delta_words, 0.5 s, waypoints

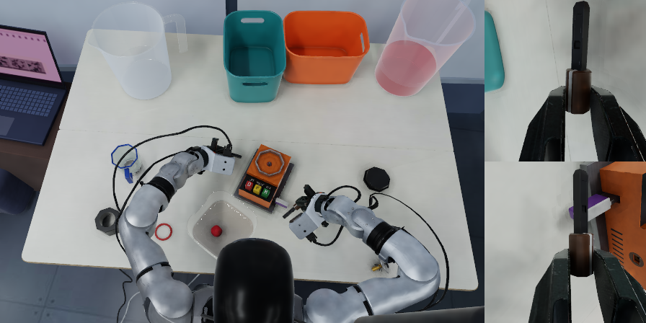R 164 913 289, -36 87 33, -65 -49 58, 15. L -44 932 445, 48 71 52, -20 66 -72, 15. Camera 990, 1 91 41, 100 -1 0

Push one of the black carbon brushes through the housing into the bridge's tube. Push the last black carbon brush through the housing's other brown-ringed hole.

R right 20 up 1 away 27 tipaway 6 cw 22 tipleft 9 close 15 L right 29 up 4 away 1 tipaway 5 cw 6 tipleft 2 close 15
